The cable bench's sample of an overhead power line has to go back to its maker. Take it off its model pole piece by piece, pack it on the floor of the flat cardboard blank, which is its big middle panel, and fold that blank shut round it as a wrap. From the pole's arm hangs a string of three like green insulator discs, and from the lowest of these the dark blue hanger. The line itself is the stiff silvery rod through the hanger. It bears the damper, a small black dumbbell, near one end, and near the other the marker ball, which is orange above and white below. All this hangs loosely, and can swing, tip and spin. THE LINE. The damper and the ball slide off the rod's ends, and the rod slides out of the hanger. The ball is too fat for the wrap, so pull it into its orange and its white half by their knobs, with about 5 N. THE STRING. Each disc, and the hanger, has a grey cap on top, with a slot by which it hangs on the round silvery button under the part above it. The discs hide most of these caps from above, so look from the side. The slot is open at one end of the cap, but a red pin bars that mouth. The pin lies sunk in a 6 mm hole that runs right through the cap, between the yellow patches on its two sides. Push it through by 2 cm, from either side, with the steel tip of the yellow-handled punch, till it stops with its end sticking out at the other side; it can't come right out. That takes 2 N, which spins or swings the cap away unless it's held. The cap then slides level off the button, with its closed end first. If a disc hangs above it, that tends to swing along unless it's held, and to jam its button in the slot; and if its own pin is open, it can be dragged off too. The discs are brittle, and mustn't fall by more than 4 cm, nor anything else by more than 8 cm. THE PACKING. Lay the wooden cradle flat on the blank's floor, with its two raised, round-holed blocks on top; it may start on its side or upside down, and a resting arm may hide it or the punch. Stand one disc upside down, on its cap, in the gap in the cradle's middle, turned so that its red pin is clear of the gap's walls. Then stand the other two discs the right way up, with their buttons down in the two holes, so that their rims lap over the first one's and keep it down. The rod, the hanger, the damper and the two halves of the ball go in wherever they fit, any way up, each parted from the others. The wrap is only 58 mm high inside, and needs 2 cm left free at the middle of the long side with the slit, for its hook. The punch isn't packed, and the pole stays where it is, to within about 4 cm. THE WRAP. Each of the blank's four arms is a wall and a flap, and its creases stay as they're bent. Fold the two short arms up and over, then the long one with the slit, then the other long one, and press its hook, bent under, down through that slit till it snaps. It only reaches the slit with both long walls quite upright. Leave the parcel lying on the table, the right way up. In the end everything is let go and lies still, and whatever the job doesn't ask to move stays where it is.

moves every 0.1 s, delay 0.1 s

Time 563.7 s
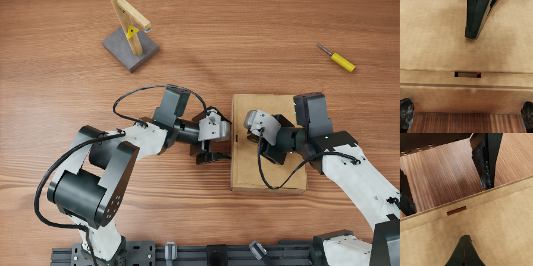C571 R518704317433570527536498593000 L510712317586551496496500400081

R501509495497500498500
R502509495497500498500
R502509495497500498500
R501505496497500498500 L492497501
R501501497497500498500 L484494501
R501496499497500498500 L478490502
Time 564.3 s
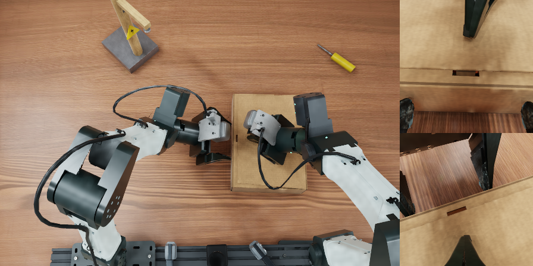C571 R518704317433570527535498593000 L509713316585552495496498400081

R500492501 L474486505503500498500
R505478502 L477485506504501498500
R511464504 L480485506504501497500
R513456508505500501500 L484486507505502497500
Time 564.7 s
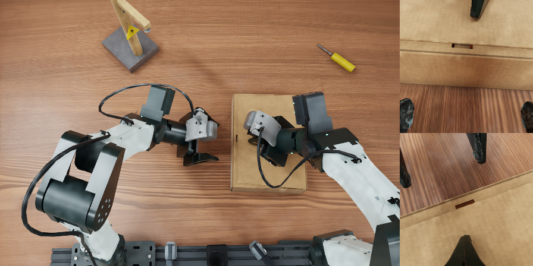C571 R519704314436574520536506593000 L501711316585553495497496400081

R520448516511500503514 L491487508505501497500
R527447516512499503510 L497488509505501497500
R531456514512498504521 L500490508504501497500
R529463514513496505513 L500491508503500498500
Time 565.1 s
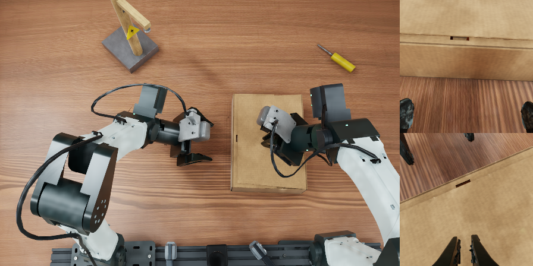C571 R526698313439577518539510592012 L498710315585553495496497400081

R524469512513495505507 L500492508502500498500
R513472512513494504500 L499492508
R510475511512494504516 L499492508
R511477510511496504516 L499492508
